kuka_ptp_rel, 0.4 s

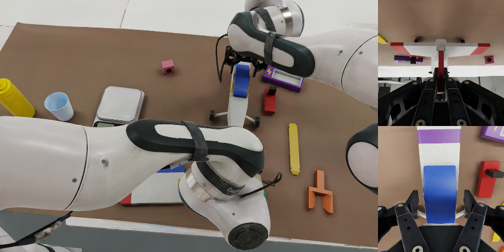R joints 15 27 10 -86 -5 113 32, 634 -131 129, -1 0 -100, -9 -100 0, 73. L joints -34 7 -42 -125 77 124 61, 348 -108 154, 81 -4 -59, 5 100 0, 9. Camera -4 8 856, 49 3 -87, 9 -100 2

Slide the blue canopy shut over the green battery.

R: PTP_REL {A1 0.00, A2 -0.20, A3 0.00, A4 0.13, A5 0.04, A6 -0.33, A7 -0.03}
R: GRIP(72.5)
L: PTP_REL {A1 -0.09, A2 -0.17, A3 0.21, A4 -0.27, A5 0.00, A6 0.17, A7 0.21}
L: GRIP(0.0)
